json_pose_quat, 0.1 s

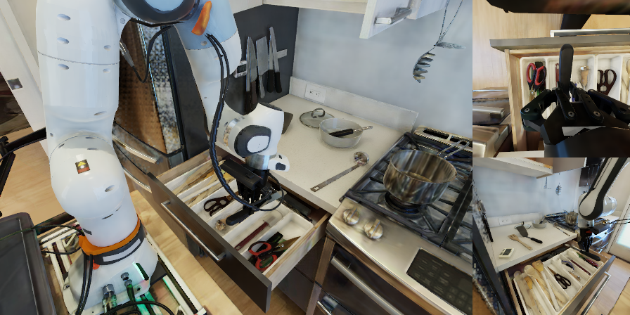R 368 -53 2, -25 -1 -97, -2 100 -1, 25. Camera -34 -491 652, 51 62 -60, 76 -65 -3
{"arm": {"position": [0.368, -0.053, 0.002], "rotation": [0.128, 0.009, -0.992, 0.005], "gripper": 0.025}}

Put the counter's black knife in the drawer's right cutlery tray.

{"arm": {"position": [0.373, -0.056, -0.049], "rotation": [0.099, 0.013, -0.995, 0.001], "gripper": 0.000}}
